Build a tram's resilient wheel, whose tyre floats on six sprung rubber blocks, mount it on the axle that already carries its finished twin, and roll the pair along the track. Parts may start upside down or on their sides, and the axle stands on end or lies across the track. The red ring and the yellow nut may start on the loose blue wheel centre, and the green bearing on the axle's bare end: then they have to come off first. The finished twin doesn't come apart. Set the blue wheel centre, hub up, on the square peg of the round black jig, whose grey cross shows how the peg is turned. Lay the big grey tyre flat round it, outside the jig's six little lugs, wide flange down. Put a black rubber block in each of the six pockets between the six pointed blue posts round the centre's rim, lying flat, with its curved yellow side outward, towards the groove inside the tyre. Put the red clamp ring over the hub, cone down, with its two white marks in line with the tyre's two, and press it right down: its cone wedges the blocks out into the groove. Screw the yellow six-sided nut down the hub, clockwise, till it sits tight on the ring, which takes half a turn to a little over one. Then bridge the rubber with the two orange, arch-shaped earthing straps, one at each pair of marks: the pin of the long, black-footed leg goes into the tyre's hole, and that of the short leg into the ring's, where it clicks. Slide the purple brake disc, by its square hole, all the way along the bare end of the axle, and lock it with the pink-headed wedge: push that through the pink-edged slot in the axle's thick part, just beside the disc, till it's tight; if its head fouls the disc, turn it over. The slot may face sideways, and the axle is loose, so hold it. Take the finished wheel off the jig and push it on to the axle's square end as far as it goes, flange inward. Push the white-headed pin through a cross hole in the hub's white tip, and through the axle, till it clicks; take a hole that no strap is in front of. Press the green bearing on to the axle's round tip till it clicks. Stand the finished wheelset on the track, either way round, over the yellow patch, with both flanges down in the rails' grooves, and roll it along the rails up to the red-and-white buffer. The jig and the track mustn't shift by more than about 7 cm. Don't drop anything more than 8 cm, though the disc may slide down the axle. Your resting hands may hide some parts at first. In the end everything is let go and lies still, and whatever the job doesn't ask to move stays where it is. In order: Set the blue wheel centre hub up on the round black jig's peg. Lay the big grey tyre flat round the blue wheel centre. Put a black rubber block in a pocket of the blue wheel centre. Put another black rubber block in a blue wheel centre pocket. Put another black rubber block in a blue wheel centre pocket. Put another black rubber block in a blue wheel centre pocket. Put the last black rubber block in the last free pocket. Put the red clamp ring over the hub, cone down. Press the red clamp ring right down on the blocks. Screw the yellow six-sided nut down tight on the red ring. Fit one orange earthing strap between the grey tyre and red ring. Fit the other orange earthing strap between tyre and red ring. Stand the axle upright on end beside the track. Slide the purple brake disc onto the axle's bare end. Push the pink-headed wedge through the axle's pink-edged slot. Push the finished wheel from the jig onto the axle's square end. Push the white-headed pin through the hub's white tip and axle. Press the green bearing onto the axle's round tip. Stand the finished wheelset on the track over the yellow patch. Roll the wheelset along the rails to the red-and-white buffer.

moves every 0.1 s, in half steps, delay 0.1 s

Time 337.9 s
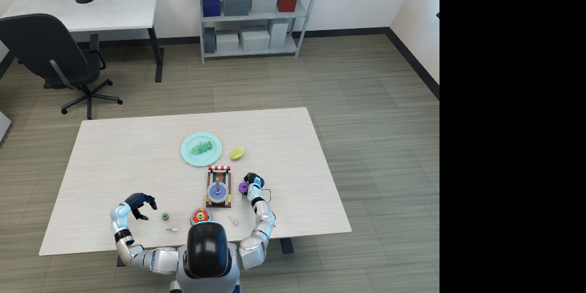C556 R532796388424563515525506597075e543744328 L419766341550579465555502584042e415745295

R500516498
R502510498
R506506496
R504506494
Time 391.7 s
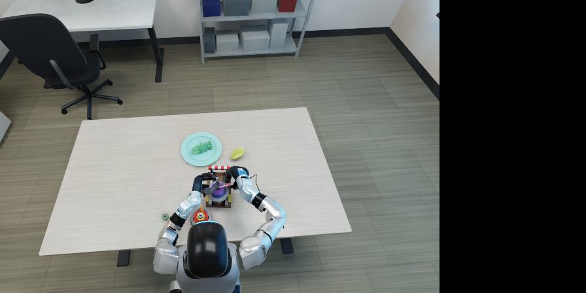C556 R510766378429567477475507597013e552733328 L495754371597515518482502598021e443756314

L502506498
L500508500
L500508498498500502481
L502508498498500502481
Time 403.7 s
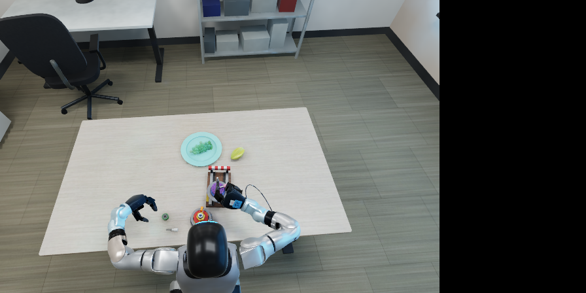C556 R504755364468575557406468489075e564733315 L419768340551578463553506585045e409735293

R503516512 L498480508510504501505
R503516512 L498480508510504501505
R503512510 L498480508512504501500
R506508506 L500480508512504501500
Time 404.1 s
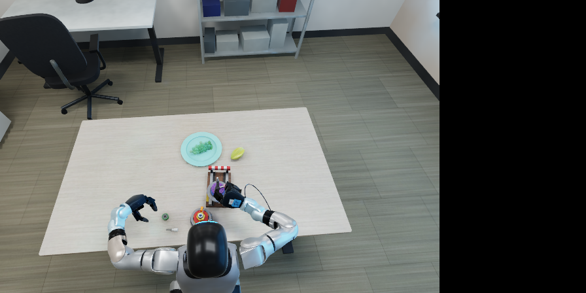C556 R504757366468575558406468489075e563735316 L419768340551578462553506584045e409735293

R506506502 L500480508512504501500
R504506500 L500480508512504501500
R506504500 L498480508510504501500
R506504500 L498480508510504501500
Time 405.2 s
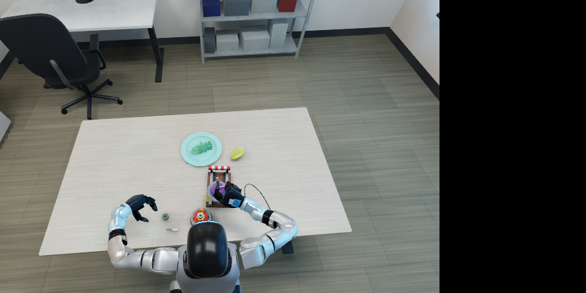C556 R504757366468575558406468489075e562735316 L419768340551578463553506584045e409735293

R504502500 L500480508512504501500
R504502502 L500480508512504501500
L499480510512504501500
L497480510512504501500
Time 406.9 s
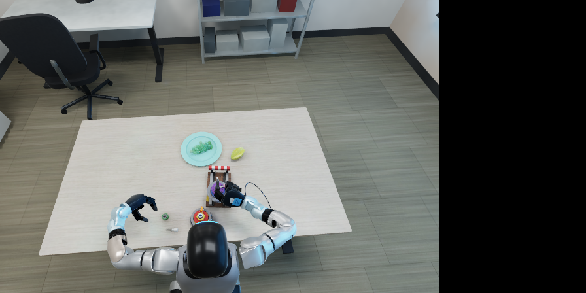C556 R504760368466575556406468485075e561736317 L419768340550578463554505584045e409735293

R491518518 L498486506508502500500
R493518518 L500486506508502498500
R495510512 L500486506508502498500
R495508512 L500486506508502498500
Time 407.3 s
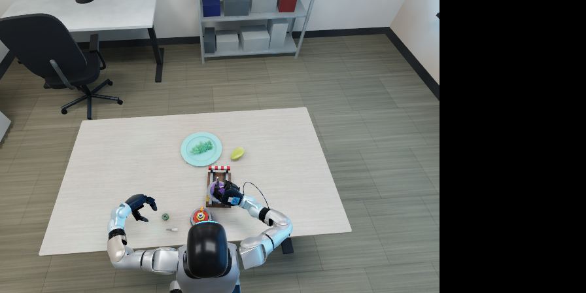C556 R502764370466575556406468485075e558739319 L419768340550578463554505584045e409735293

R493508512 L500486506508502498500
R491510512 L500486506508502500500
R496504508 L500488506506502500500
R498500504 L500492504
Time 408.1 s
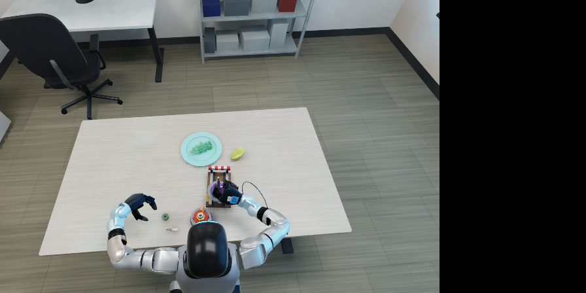C556 R502766372466576556406468486065e556741320 L419766340550579465554503584045e409735293

R486494499500502502485 L500496502
R486494497502502502489 L500496502
R488496497502500502485 L500496502
R488496497502500502489 L500496502
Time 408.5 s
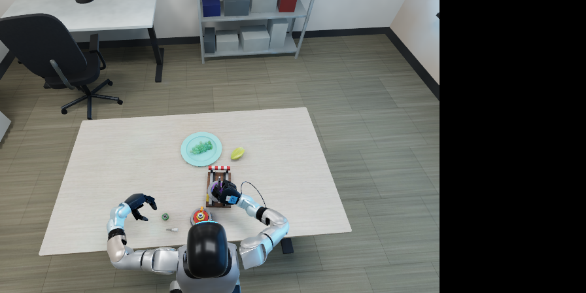C556 R500766373466576556406467488051e556741321 L419766340550579465554503584045e409735293

R490496497502498500460 L500496502
R492496498502498500460 L500496502
R492496496502498500460
R492496498
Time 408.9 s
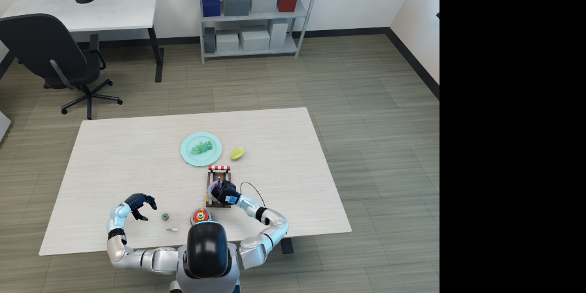C556 R500766372467576556406467488051e556741321 L419766341550579465555502584045e409735293

R492496498
R492496498
R494496498
R494496498
R492496498
R494496498
R494496498
R492496498
R494496498
R492496498
R494496498
R494496498
R492496498
R492496498
R494496498
R494496498
R492496498500498502514
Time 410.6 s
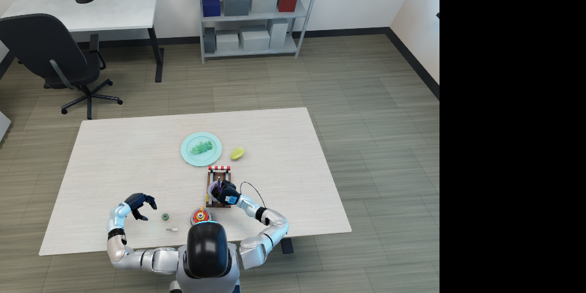C556 R500766372467576556406467488051e556741321 L419766341550579465555502584045e409735293

R494496498500498502508
R494496498500498502505
R492496498
R494496498
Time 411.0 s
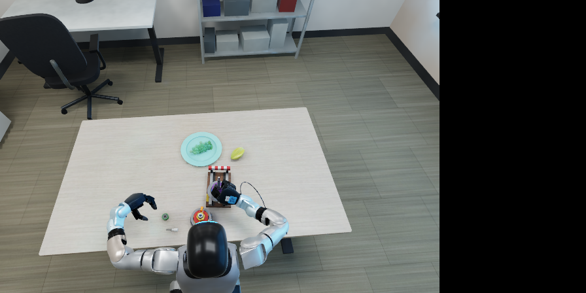C556 R500766372467576556406467488051e556741321 L419766341550579465555502584045e409735293

R494496498
R494496498502498500460
R494496498502498500460
R494496498502498500460
R494496498500498500460
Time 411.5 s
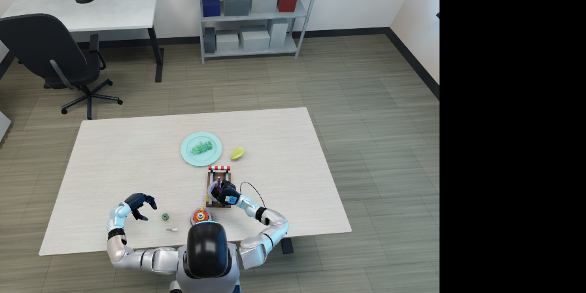C556 R500766372467576556406467488051e556741321 L419766341550579465555502584045e409735293

R494498498500498500460
R494498498
R496498500
R496496500
R496498500
R496496500
R496496500
R496498498
R496496500
R496498500
R496498500
R496496500
R496498500
R496496500
R496498500502498502514
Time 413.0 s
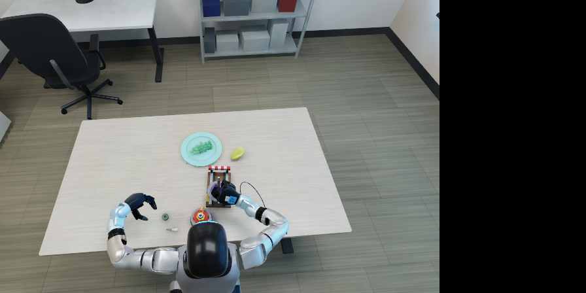C556 R500766372467576556406467488051e556741321 L419766341550579465555502584045e409735293

R496498500502498502511
R496496500502498500508
R496498500502500500505
hold
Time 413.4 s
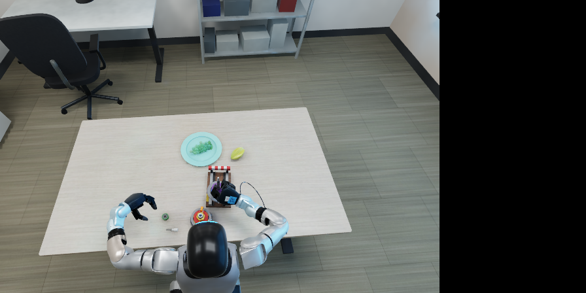C556 R499766372466575556406467487052e556741321 L419766341550579465555502584045e409735293

hold
R498496498504500492506
R498494496507500484506
R498492494509500480506
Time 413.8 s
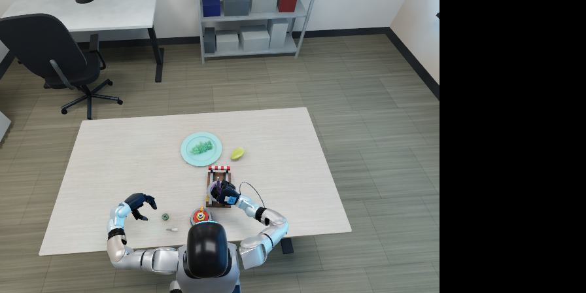C556 R499766372468576557406469488052e556741321 L419766341550579465555502584045e409735293

R500492494511500481505
R498494496507500486505
R498496498504500492500
R496496500502500498483
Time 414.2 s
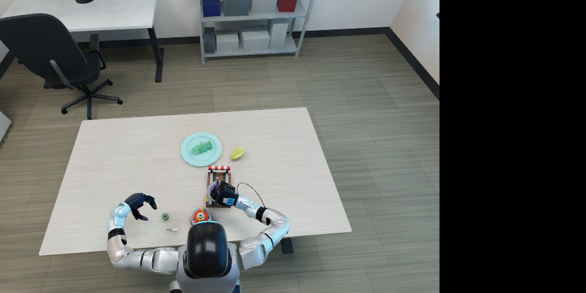C556 R499765371475576560403479487053e557740321 L419766341550579465555502584045e409735293

R494496500502500500483
R494496500502500500460
R496496500502500500460
R496496500502498500460
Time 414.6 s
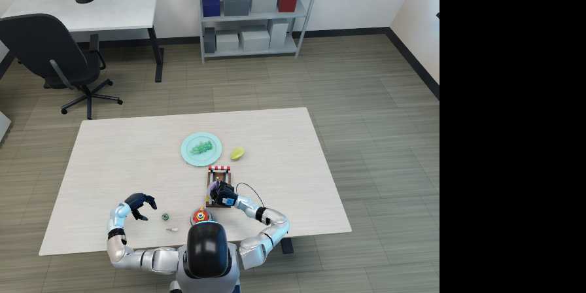C556 R499765371476576560403480487045e556740321 L419766341550579465555502584045e409735293

R498496500502498500460
R498498500502498500460
R498496500
R498496500
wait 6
R498498502500500500514
R498498502500500500510
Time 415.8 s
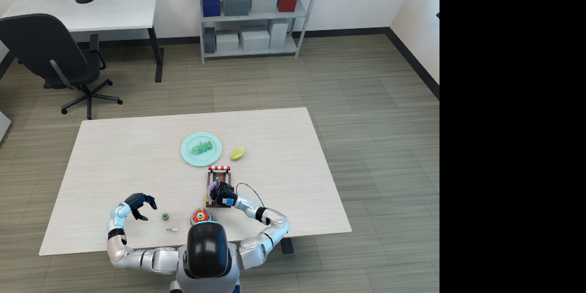C556 R498765371476576561403480486045e556740321 L419766341550579465555502584045e409735293

R498498502500500500460
R498498500500502500460
R498498500500502500460
R498498500500500500460
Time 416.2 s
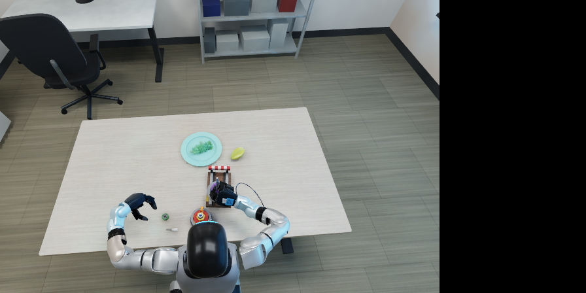C556 R498765371476576560403481486045e556740321 L419766341550579465555502584045e409735293

R500498502500500502460
hold
hold
hold
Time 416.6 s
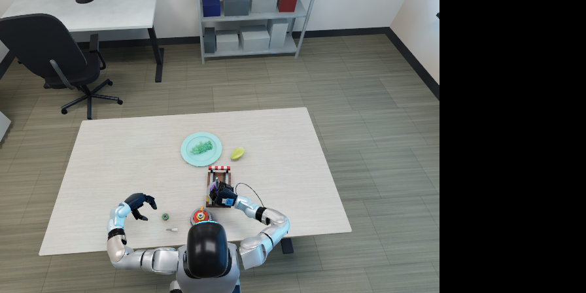C556 R498765370476576560403481486045e556740321 L419766341550579465555502584045e409735293

hold
R500498502502502500514
R500498502500502500510
R500498502500502500507
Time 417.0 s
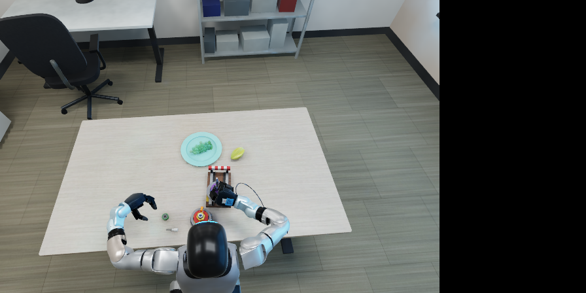C556 R498765370476576560403481486045e556740321 L419766341550579465555502584045e409735293

R500500500500500500505
hold
hold
R500500500510500495505
R500498498520500491505
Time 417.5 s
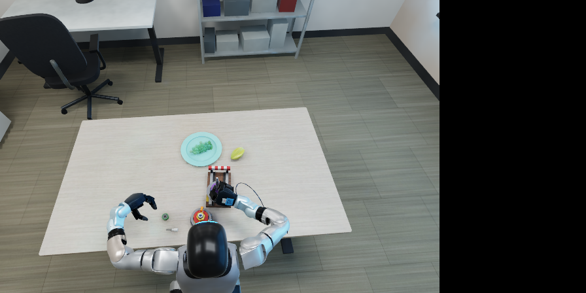C556 R498764371476575561403480486046e556740321 L419766341550579465555502584045e409735293

R500500498518500491505
R500506496508500494505
R500508498500500496460
R500510496498500498460
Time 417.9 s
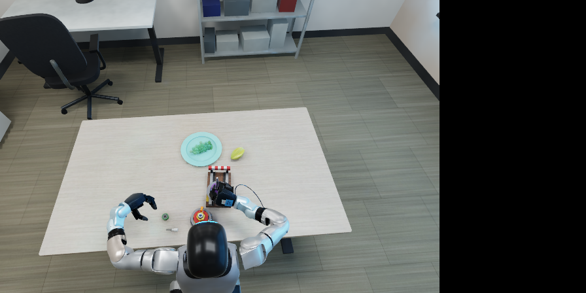C556 R498763371478570568402485484043e556740321 L419766341550579465555502584045e409735293

R500510496498500498465
R500510496496500496479
R500512496496500496489
R500512496496500496489
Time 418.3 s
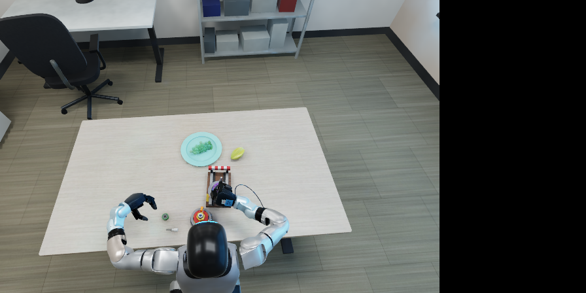C556 R498763371478569569402485484015e556740321 L419766341550579465555502584045e409735293

R500512496496500498489
R500512496
R502512496
R500512496
R500512496
R500512496
R500512496
R500512496
R502510496
R500506498498500498490
R500500500500500500490
R498500500500500496490
R494500500500500494490
R490500499501500490490
R490500499501500490490
R490500497501500490490
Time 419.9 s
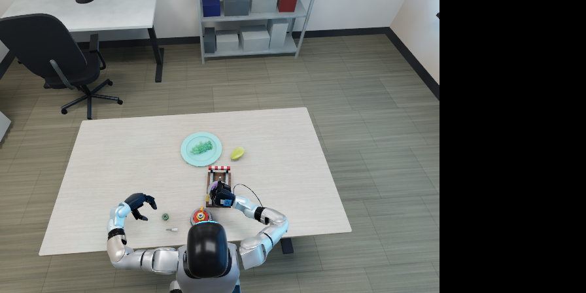C556 R496763371480570569402488485015e555740322 L419766341550579465555502584046e409735293

R490500497500500492490
R494500498500500494490
hold
hold
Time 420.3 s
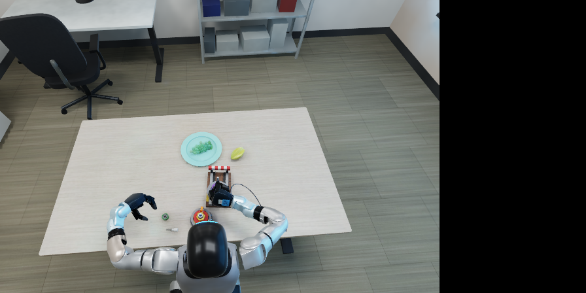C556 R495763371483571569401491485015e555739323 L419766341550579465555502584046e409735293

hold
hold
hold
hold
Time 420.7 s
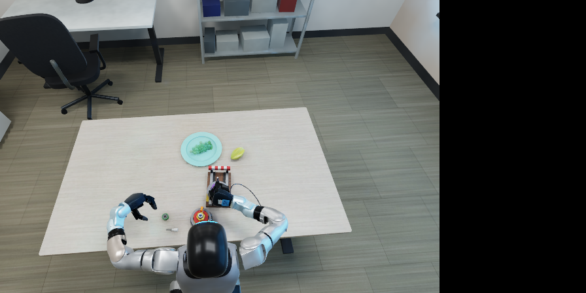C556 R495763371484571569401492485015e555739323 L419766341550579465555502584046e409735293

hold
R500500500500498500514
R500500500500498500508
hold
hold
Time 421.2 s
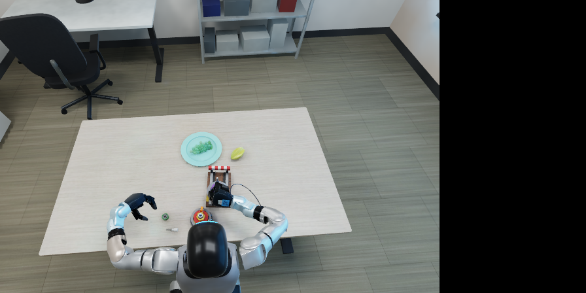C556 R495763371483571569402492484015e555739323 L419766341550579465555502584046e409735293

hold
hold
R502498500500502500524
R502496500500502500524
R502494498500502500521
